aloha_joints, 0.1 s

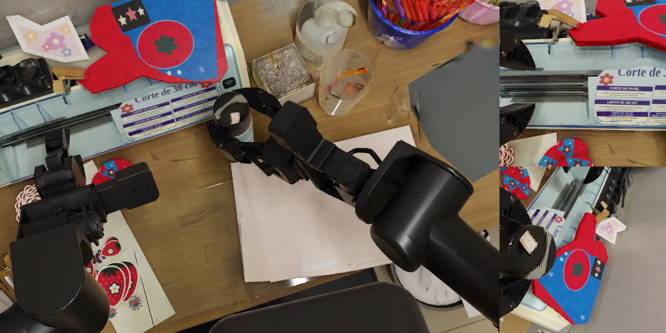R joints 13 -23 25 -131 -12 42 2, 401 -23 195, 71 51 -48, 58 -81 0, 54. L joints -29 57 -72 -130 -32 70 -29, 435 228 153, 64 0 -77, -77 1 -64, 40. Camera 150 23 1172, 16 -5 -98, -31 -95 0
[-0.508, 0.987, -1.253, -2.269, -0.552, 1.219, -0.510, 0.38, 0.233, -0.405, 0.434, -2.288, -0.212, 0.740, 0.028, 0.51]

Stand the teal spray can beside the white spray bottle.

[-0.508, 0.987, -1.253, -2.269, -0.552, 1.219, -0.510, 0.38, 0.246, -0.427, 0.349, -2.407, -0.263, 0.829, 0.037, 0.13]
